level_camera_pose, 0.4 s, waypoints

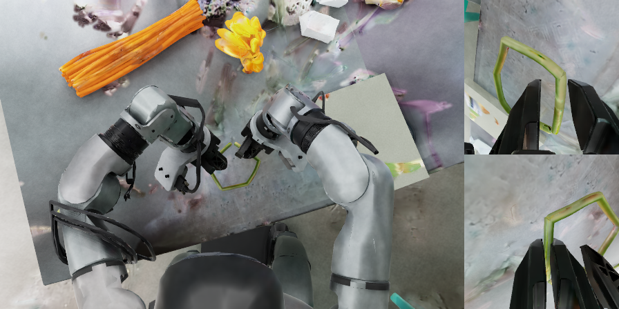R 21 808 112, -35 89 -29, -49 -44 -76, 3. L -30 810 97, 39 89 -23, -63 44 64, 22. Camera 871, -1 99 13, 100 1 0
R505702278465589471451456424003 L493702274539589477437544564022

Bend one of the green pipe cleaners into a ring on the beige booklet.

R505702278465589471451456424000 L490698276537590477436542564028
